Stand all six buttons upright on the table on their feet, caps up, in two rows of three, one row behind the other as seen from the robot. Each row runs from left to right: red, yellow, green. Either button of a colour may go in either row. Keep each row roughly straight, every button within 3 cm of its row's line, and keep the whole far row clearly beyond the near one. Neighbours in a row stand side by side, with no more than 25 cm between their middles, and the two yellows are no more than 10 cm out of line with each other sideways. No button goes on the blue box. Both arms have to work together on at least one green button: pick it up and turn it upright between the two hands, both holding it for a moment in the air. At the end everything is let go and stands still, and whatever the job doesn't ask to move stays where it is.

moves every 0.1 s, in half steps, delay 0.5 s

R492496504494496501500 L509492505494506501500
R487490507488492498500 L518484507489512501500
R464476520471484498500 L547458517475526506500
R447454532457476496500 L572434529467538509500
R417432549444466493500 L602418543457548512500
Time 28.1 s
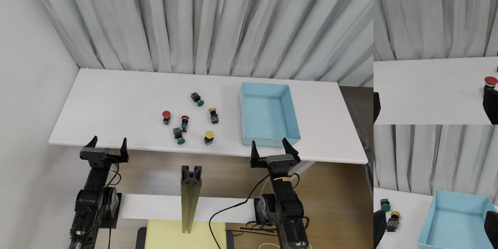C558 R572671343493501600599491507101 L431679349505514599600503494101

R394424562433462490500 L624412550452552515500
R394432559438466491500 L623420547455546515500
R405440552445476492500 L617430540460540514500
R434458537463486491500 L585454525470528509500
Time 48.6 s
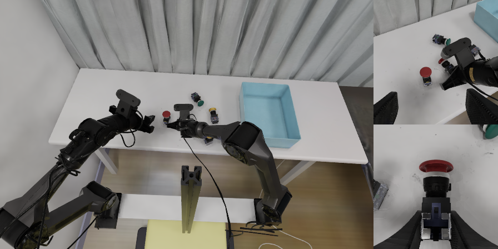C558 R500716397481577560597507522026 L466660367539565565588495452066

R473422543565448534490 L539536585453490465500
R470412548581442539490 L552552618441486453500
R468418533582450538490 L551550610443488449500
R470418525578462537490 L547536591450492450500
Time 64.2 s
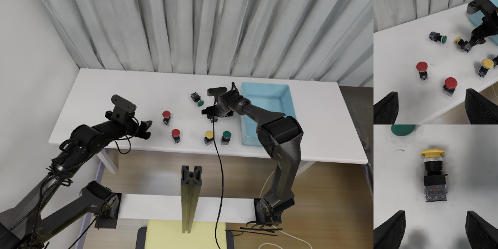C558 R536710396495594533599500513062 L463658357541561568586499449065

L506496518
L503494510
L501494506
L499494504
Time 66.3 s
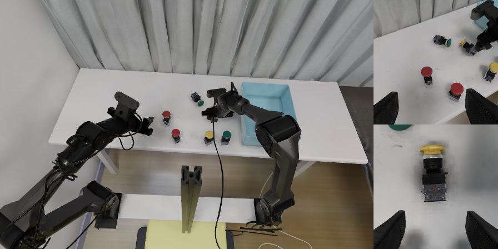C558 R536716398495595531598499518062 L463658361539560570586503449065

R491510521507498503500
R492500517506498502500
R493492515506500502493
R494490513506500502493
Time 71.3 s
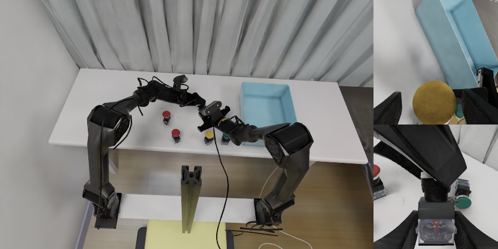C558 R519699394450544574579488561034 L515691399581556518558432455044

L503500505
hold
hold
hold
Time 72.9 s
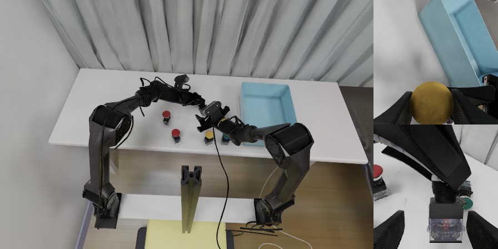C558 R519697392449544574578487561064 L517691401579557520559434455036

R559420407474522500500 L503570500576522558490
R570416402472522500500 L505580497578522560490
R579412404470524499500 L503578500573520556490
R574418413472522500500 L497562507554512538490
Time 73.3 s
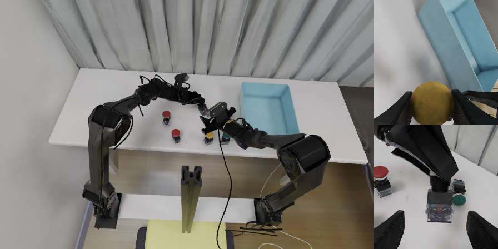C558 R524688385452545575580487559064 L515691401577561520561439449036

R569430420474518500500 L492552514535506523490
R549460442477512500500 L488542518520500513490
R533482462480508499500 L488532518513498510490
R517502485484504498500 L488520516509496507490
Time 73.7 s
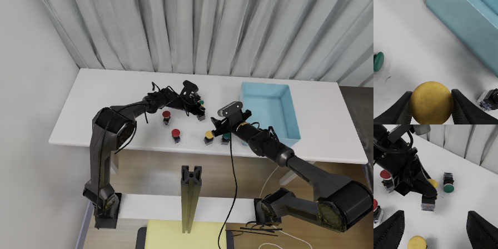C558 R536667367461552576587495548064 L517704397561571535562485423036

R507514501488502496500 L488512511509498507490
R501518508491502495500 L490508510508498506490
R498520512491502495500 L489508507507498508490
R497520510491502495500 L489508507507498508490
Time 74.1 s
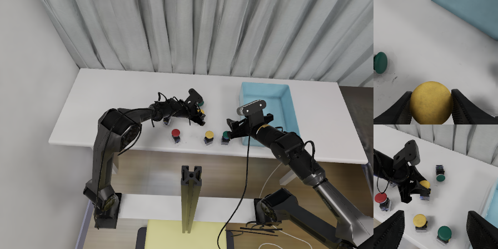C558 R544656357464556575590500543064 L517710398558571540561495421036

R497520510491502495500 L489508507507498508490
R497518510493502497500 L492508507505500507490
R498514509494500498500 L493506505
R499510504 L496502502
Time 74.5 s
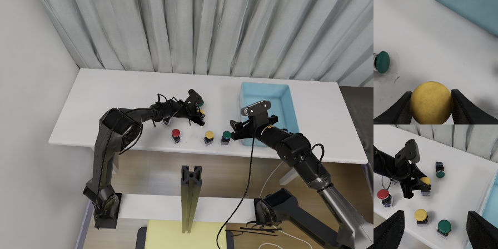C558 R545656356465557574590500543064 L517710399558571541561495421036

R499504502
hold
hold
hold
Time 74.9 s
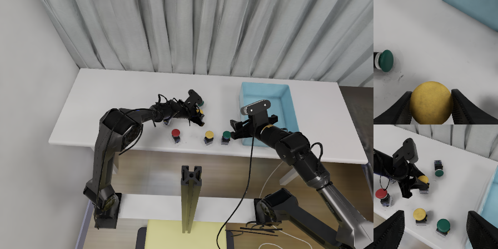C558 R545657357466559573591500542064 L516711399556571542561499421036

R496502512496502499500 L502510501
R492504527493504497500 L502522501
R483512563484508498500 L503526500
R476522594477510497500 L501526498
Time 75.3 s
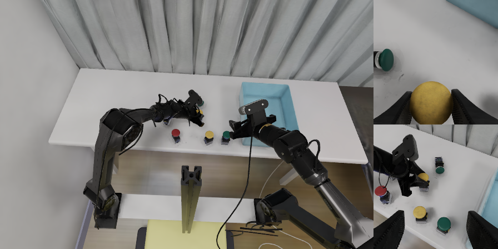C558 R545658357466560572591500543064 L516711399556572542561499421036

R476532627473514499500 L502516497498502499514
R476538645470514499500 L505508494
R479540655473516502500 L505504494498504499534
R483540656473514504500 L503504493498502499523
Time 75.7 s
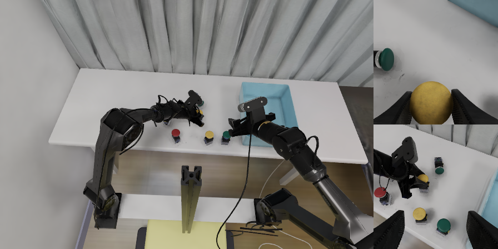C558 R543658361468563571591501541064 L516713400555572543562499421036

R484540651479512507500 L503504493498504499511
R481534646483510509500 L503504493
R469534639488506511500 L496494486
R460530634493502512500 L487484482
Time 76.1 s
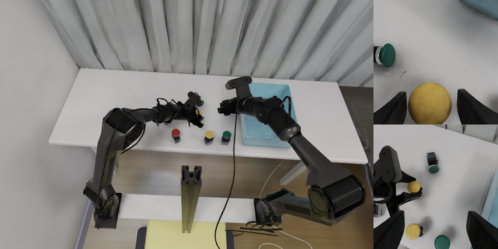C558 R539666386475576560594506532064 L515715400555571544563500422061

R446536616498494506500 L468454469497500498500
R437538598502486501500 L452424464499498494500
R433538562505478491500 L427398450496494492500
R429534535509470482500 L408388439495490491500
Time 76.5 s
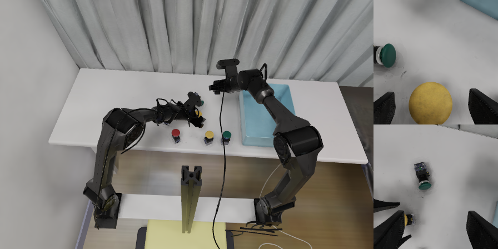C558 R535679414476582552596512524064 L515715400554571544562500422071

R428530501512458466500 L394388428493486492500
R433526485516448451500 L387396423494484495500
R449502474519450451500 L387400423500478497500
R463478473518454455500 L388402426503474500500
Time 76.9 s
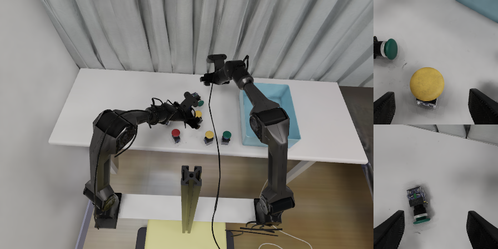C558 R528697434475585547595513527064 L509705394555571544563499422071

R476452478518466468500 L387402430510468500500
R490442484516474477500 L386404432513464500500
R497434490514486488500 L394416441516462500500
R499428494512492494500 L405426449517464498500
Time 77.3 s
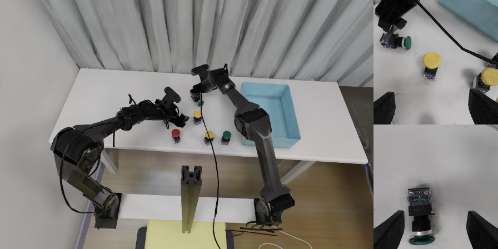C558 R517716433483590541586493551064 L491684381556569546568495426071

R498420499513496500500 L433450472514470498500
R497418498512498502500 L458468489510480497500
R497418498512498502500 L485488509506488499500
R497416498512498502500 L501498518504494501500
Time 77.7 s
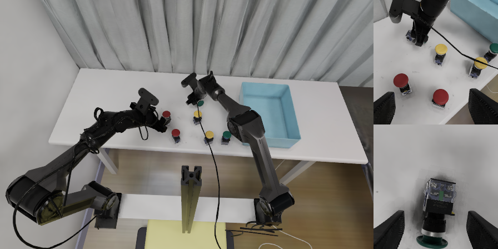C558 R514720430490590542574479564064 L473666366548565559578500437071

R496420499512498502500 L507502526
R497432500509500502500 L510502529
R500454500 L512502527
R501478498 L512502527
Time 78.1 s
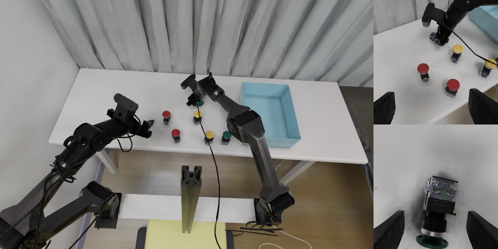C558 R515721430490590542573478564064 L462658358540561568585502448071

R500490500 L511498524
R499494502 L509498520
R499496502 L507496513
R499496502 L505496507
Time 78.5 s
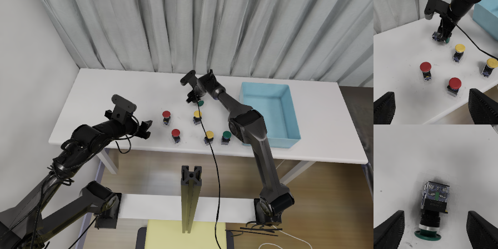C558 R514712430490588546573475564064 L462658358539561569586502449071

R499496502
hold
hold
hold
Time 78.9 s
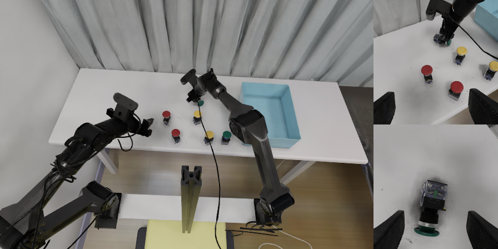C558 R514711430490588545573475564064 L463658361539560570586503450071

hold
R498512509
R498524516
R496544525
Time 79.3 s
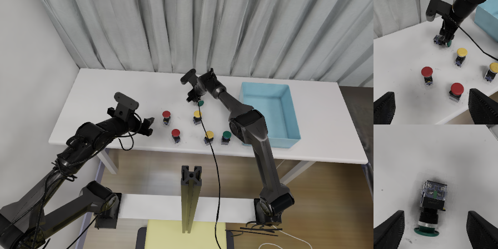C558 R514711430490588546573475564064 L463658361539560570586503450071

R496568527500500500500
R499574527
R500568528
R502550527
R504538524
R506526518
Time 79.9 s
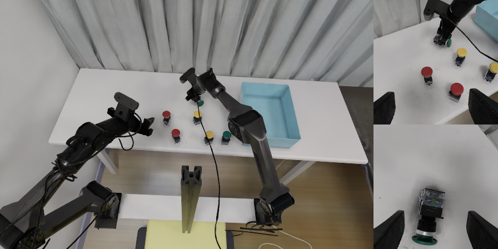C558 R512715433489588547573475564064 L463658361539560570586503450071

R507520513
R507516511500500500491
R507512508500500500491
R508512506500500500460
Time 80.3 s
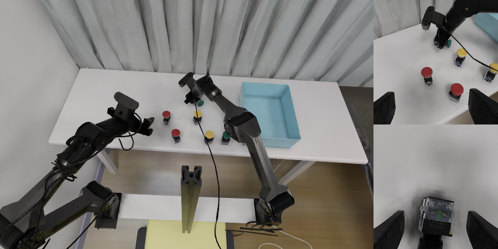C558 R512722436489588547573475564064 L463658361539560570586503450071

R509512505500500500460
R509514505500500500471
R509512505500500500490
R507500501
